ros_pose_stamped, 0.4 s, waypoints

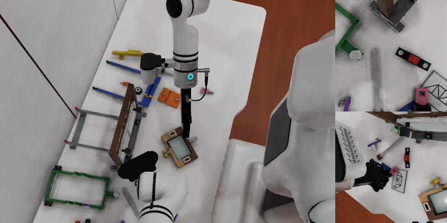R 259 -9 139, -20 58 -79, 26 -74 -62, 14. L 269 176 13, 0 0 -100, -71 -70 0, 5. Camera 227 260 949, 11 -36 -93, -96 -29 0
right_pose: {position: {x: 0.2595, y: -0.0093, z: 0.1394}, orientation: {x: -0.932, y: -0.157, z: 0.053, w: 0.322}}
right_gripper: {position: 0.0142}
left_pose: {position: {x: 0.2695, y: 0.1761, z: 0.0134}, orientation: {x: 0.922, y: -0.387, z: 0.001, w: 0.002}}
left_gripper: {position: 0.0055}

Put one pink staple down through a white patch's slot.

right_pose: {position: {x: 0.2594, y: -0.0093, z: 0.1395}, orientation: {x: -0.932, y: -0.157, z: 0.053, w: 0.322}}
right_gripper: {position: 0.0136}
left_pose: {position: {x: 0.2666, y: 0.1692, z: 0.0363}, orientation: {x: 0.918, y: -0.397, z: 0.017, w: 0.013}}
left_gripper: {position: 0.0000}
